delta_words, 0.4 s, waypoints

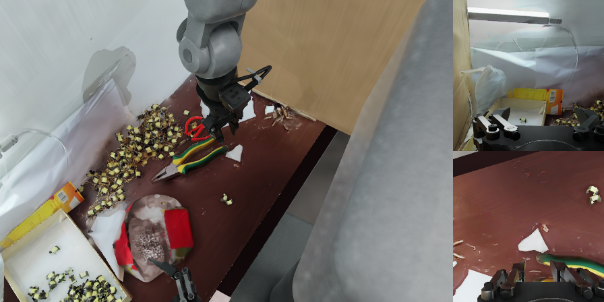R 3 767 427, 10 99 2, -74 9 -66, 35. L -149 624 81, -77 31 56, 59 2 81, 89. Camera 842, 0 89 45, 100 0 0

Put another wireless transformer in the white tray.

R left 11 down 21 near 123 tipnear 7 ccw 14 tipleft 3 close 4 L right 0
